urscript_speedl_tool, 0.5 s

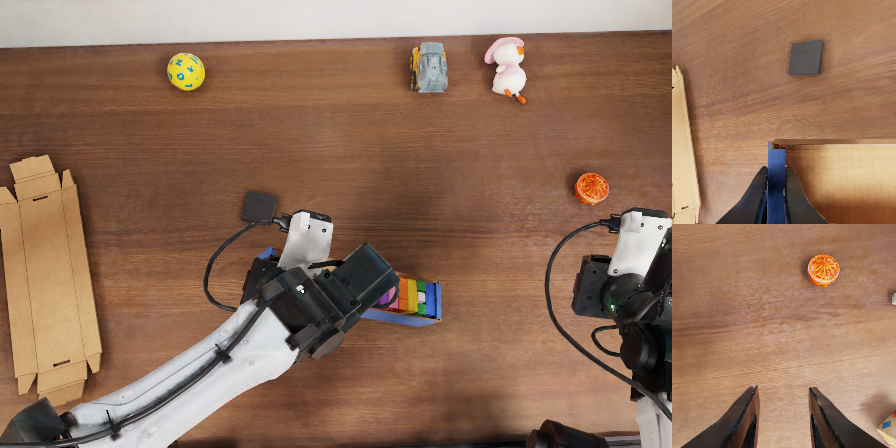R 338 707 221, 8 77 64, 99 0 -13, 29. L -86 727 225, -37 71 60, 87 48 -4, 8. Camera 896, 0 93 37, 100 0 0

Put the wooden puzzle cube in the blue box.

speedl(in_tool([0.000, 0.000, 0.000, 0.00, 0.00, 0.00]), a=5) # right
rq_move(178) # right
speedl(in_tool([-0.121, -0.013, 0.041, -0.14, -0.14, -0.34]), a=5) # left
rq_move(255) # left
